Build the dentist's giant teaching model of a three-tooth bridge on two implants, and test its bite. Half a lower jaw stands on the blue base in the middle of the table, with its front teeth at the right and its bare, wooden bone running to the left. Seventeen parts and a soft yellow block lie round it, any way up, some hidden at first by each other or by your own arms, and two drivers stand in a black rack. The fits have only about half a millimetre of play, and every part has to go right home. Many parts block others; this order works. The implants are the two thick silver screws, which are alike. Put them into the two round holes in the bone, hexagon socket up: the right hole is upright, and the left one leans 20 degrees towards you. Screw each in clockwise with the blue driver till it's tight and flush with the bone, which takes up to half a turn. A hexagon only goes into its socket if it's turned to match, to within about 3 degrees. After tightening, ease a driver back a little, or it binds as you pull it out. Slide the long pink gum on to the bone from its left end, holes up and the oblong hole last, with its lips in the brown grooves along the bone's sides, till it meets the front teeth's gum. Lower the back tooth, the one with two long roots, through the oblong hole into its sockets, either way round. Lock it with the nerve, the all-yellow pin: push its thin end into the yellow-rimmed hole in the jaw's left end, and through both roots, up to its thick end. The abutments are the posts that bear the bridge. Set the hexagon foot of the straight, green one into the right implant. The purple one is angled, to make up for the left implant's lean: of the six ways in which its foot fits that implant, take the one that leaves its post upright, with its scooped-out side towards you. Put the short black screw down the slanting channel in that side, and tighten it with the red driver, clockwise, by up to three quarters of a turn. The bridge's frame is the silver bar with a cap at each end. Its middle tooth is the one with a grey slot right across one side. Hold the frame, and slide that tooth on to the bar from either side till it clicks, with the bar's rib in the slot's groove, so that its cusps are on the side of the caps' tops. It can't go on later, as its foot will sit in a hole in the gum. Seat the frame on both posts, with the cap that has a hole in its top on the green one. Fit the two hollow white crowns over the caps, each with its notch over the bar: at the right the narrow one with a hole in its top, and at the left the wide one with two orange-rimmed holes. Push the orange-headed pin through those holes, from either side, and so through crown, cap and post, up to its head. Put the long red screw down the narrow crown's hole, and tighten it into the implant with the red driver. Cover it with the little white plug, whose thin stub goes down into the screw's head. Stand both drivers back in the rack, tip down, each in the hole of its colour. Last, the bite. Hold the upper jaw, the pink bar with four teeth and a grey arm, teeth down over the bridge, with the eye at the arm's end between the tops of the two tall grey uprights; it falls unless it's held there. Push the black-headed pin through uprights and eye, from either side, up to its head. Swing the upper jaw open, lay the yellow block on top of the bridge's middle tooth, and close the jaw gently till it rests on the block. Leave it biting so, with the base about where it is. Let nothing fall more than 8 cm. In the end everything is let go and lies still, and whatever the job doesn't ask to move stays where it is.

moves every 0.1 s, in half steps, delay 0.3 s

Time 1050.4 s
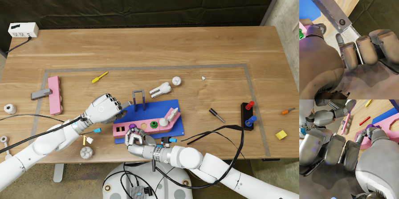C565 R484740324466515593594504534010e607693244 L478725343546571553549430552027e383669247

hold
hold
hold
R498500500500500500517
R500500500500500500517
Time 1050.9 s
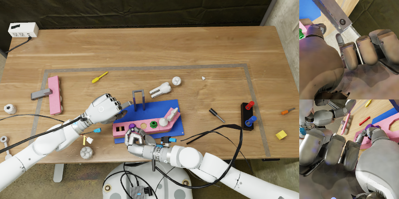C565 R484740324466515593594503534010e607693245 L478725343546571553549430552027e383669247

R500500502500500500509
hold
hold
hold
hold
hold
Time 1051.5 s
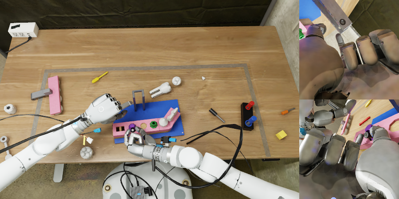C565 R484740324466515593594503534020e607693245 L478725343546571553549430552027e383669247

R500498496
R502496492
R505492484
R507492482
R509488474
R514484467
R521482479494510502500
R526484497486522501500
R534476508480532501500e508492498
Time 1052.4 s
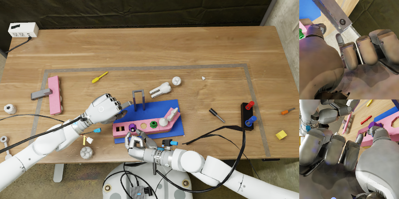C565 R485738320466515593594504534020e610691244 L478725343546571553549430552027e383669247

R540466510478538501500e504496500
R549458515476546503500
R557454519472552506500
R563454521472552508518
R569454528474552509518
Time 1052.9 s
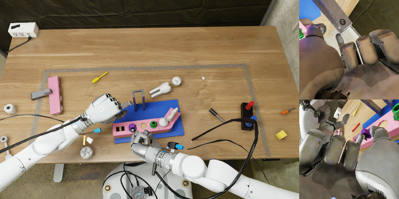C565 R494733320492531595600507506020e612689242 L478725343546571553549430552027e383669247

R575458530473554511509
R578458530475554515500
R584460533475552517500
R590464533473554517500
R598466537475554519500
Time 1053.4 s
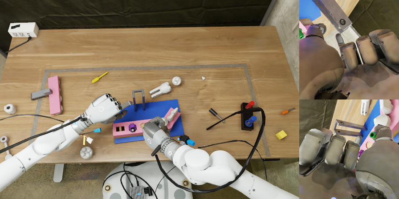C565 R512724325531557576590509457037e607695241 L478725343546571553549430552027e383669247

R598466539477552523500e517480511
R606470540477552527500e532470502
R614474540479552527500
R618478538480550531500
R618484536480548535500e539464474
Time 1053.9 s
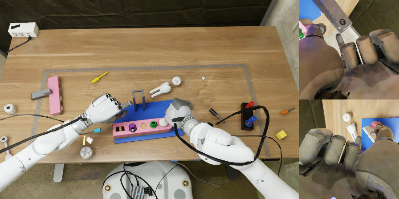C565 R532718331545578544562507422037e605695243 L478725343546571553549430552027e383669247

R622490537482546541500e544458462
R628494537486544539500
R628504533490540544500
R624510533494534546500e510494458
R634522533496522530500e523474475
